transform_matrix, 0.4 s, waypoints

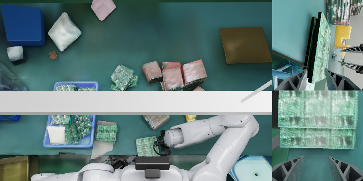R 183 -89 63, -4 22 -97, 99 16 0, 30. L 107 69 41, 52 -77 -38, 21 -31 93, 23. Camera 52 45 1311, 36 1 -93, 1 -100 -1
right matrix: -0.159 0.987 -0.038 0.183 0.962 0.163 0.221 -0.089 0.224 -0.001 -0.975 0.063; gripper: 0.030
left matrix: 0.831 0.210 0.515 0.107 0.557 -0.310 -0.770 0.069 -0.002 0.927 -0.375 0.041; gripper: 0.023

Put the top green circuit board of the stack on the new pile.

right matrix: -0.158 0.987 -0.037 0.183 0.962 0.162 0.221 -0.089 0.224 -0.001 -0.975 0.063
left matrix: 0.835 0.208 0.510 0.113 0.550 -0.314 -0.773 0.060 -0.001 0.926 -0.377 0.027; gripper: 0.024
